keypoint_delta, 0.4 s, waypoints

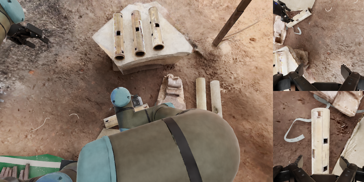R -75 891 180, 0 100 0, 34 0 -94, 87. L -452 625 447, 42 91 0, -91 42 0, 87. Camera 796, -2 94 33, 100 2 0

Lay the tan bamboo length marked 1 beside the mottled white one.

R500572500498500504502500495 L500500500496503500505499500
